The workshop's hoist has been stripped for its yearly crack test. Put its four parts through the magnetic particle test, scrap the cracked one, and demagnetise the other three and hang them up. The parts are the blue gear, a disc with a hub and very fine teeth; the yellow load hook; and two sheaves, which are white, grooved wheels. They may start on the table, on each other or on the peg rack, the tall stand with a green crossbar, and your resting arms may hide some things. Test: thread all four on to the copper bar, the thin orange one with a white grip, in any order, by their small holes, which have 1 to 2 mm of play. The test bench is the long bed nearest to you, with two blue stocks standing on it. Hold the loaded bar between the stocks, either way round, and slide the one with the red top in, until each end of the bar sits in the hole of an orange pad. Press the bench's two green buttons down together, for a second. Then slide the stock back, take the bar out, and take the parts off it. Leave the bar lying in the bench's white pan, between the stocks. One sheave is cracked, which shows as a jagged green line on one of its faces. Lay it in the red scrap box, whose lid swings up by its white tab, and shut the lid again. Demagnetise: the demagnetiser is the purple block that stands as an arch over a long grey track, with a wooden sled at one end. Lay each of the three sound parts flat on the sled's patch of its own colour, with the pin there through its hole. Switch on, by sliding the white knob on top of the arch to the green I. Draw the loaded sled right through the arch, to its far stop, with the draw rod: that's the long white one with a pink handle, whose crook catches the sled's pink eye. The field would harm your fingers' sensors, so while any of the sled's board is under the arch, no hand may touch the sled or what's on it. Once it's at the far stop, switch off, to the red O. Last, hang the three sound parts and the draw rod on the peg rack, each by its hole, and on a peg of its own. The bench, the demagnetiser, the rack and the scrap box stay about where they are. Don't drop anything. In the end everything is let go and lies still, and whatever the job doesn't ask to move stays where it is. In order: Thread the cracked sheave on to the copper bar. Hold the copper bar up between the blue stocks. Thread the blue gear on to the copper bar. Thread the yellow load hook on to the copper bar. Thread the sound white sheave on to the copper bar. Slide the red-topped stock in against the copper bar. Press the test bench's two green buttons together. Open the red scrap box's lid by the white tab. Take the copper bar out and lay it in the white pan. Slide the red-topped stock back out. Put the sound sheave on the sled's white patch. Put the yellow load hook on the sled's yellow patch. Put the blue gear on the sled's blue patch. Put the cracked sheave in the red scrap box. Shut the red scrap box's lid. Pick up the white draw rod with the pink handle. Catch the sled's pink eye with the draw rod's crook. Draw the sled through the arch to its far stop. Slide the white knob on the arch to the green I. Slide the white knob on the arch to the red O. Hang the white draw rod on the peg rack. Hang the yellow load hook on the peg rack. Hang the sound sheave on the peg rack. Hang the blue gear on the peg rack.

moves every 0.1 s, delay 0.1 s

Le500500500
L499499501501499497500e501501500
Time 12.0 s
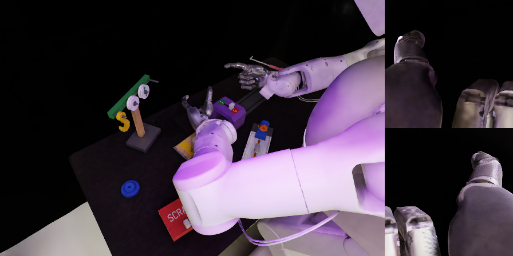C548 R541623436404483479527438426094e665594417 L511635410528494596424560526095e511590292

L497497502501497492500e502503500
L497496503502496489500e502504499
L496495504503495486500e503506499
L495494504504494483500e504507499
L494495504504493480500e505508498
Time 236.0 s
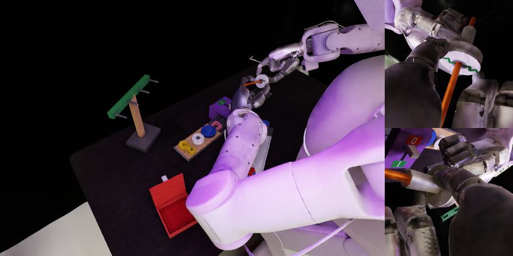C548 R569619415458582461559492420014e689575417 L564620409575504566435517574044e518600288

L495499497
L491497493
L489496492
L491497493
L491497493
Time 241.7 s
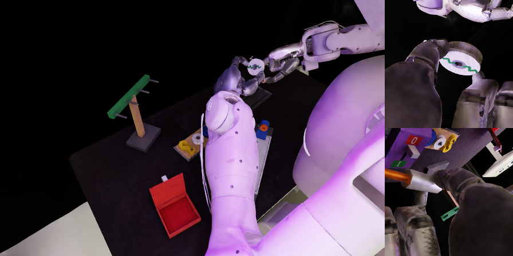C548 R569619415458582461559492420014e689575417 L544593387570528566433494574044e529603257

L455525483491481511490e537519482
L447530474488479511490e539515480
L442534465486477511490e540511479
L439537455483475510490e540507479
L440539444481475510490e539503479
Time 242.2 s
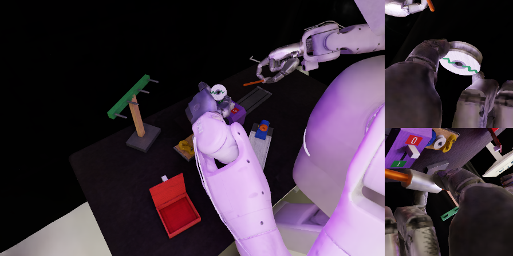C548 R569619415458582461559492420014e689575417 L514610370530558576410491542044e549610247

L445538436480476509490e538499480
L450534430479477507490e536497482
L457529427480478507490e533494484
L466523428481480506490e530492485
L475517434483483504490e525492488
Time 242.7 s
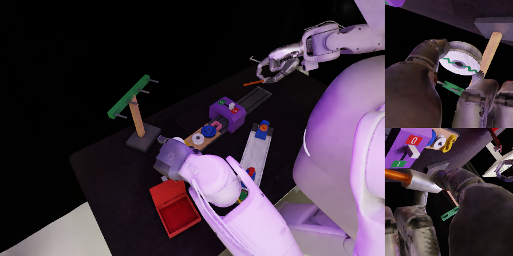C548 R569619415458582461559492420014e689575417 L490626335493583555401486508044e566609239

L482512445486487504490e520493491
L488508460490491503490e514495494
L494504477494495501490e508497497
L498501492e503499499
hold
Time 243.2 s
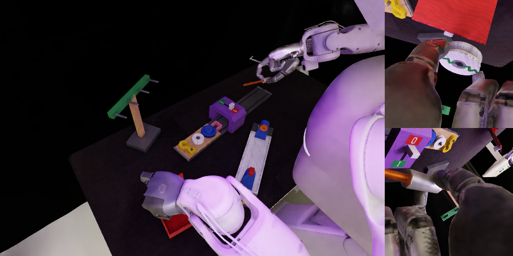C548 R569619415458582461559492420014e689575417 L483630313480591535402482493044e575607236

hold
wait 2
L504518496495499497490e502504504
L517554488483499488490e504511512
L529574484474500483490e504515518
L525555488479500487490e502512515
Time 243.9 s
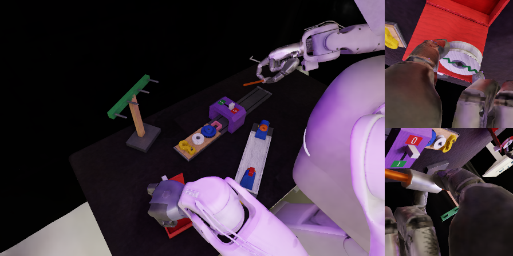C548 R569619415458582461559492420014e689575417 L488646310492598518400492494044e576609238

L511521495492500495490e501505506
L502503499
hold
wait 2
L500504500
L500508500
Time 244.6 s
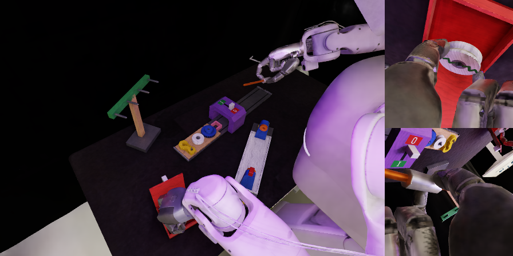C548 R569619415458582461559492420014e689575417 L493656307499600505400500495044e576612241

L500508500
L500507500e494496495
L500507499e494496494
L500506499
L501504500
